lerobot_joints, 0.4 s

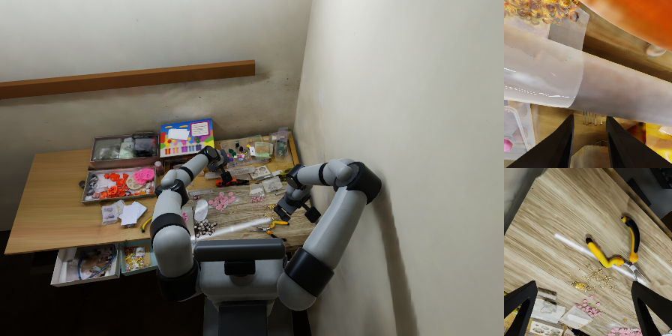R joints -108 33 -127 -101 -77 -37 4, 297 -176 120, -2 0 -100, -71 70 1, 89. L joints -53 10 -64 -44 -61 -18 -51, 588 135 -4, 31 18 -93, -51 86 0, 29. Camera -188 -23 1191, 54 -1 -84, -2 -100 0
{"right_j1.pos": -107.7, "right_j2.pos": 33.0, "right_j3.pos": -126.7, "right_j4.pos": -100.7, "right_j5.pos": -76.8, "right_j6.pos": -37.1, "right_j7.pos": 3.8, "right_grip.pos": 99, "left_j1.pos": -53.4, "left_j2.pos": 9.8, "left_j3.pos": -63.9, "left_j4.pos": -43.9, "left_j5.pos": -61.4, "left_j6.pos": -18.3, "left_j7.pos": -50.8, "left_grip.pos": 32}

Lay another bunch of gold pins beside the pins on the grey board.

{"right_j1.pos": -107.7, "right_j2.pos": 33.0, "right_j3.pos": -126.7, "right_j4.pos": -100.7, "right_j5.pos": -76.8, "right_j6.pos": -37.1, "right_j7.pos": 3.8, "right_grip.pos": 99, "left_j1.pos": -52.9, "left_j2.pos": 9.1, "left_j3.pos": -63.0, "left_j4.pos": -42.5, "left_j5.pos": -62.2, "left_j6.pos": -18.9, "left_j7.pos": -50.6, "left_grip.pos": 32}
